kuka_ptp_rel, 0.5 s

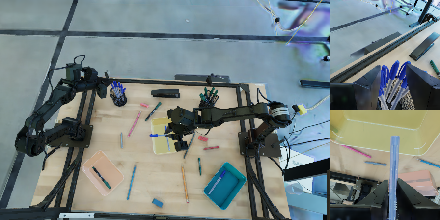R joints 1 95 69 -22 -6 165, -19 -6 168, -10 66 -75, -96 -26 -10, 7. L joints 79 52 29 -14 35 10, 248 305 180, 53 -69 -48, -70 -68 20, 27. Camera -298 -6 1039, 42 1 -91, 5 -100 1

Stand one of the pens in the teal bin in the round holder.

R: PTP_REL {A1 -7.34, A2 0.01, A3 -0.67, A4 6.97, A5 -0.39, A6 8.28}
R: GRIP(0.0)
L: GRIP(27.2)
